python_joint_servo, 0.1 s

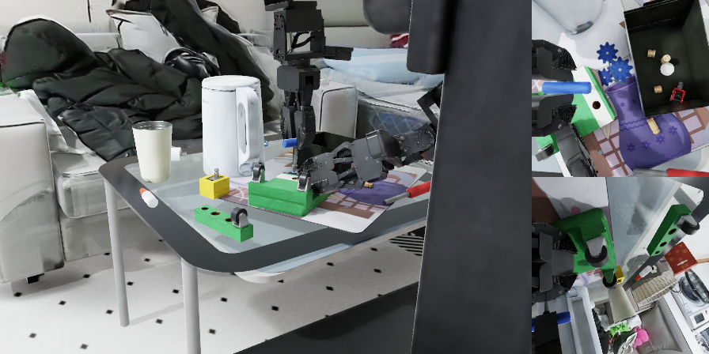R joints 11 -38 64 -104 48 20 -18, 236 0 48, 70 60 -39, 54 -9 84, 0. L joints -81 4 -107 -91 81 73 5, 313 -32 106, 0 0 -100, -100 -1 0, 17. Camera -527 573 387, 80 -50 -33, -53 -85 0
right.servo_j([0.185, -0.671, 1.109, -1.814, 0.835, 0.347, -0.322])
right.gripper.move(0.000)
left.servo_j([-1.420, 0.070, -1.860, -1.588, 1.420, 1.275, 0.095])
left.gripper.move(0.017)

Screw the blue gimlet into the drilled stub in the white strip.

right.servo_j([0.184, -0.667, 1.110, -1.802, 0.832, 0.350, -0.318])
left.gripper.move(0.000)
